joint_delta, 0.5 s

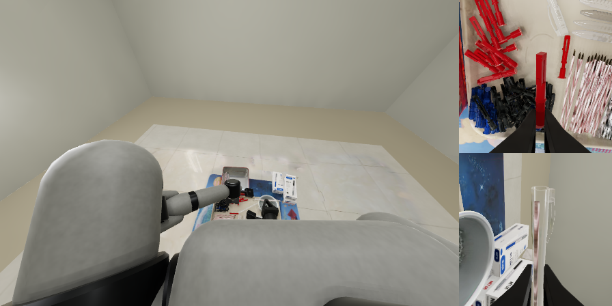R joints 46 27 -20 -114 -87 25 12, 359 -131 148, 95 -6 -31, 31 0 95, 8. L joints -17 25 -65 -95 -38 58 -56, 380 48 106, -2 -2 -100, -100 -2 2, 6. Torso joints 560. Base. Camera 66 61 808, 70 0 -71, 1 -100 0

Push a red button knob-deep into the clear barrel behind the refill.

R500500500500500500500496 L465463451438507635473496 B500500500
